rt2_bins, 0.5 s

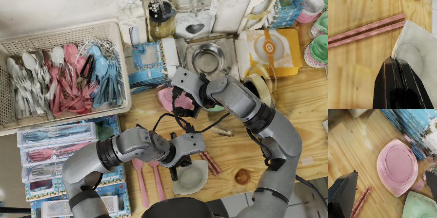R 343 -67 87, 25 52 -82, 83 -55 -10, 79. L 176 -57 58, -22 -54 -81, -95 -5 30, 2. Camera 106 23 907, 25 -5 -97, -18 -98 0

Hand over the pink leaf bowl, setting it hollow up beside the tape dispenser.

0 130 130 116 113 127 130 0 126 127 126 132 127 126 255
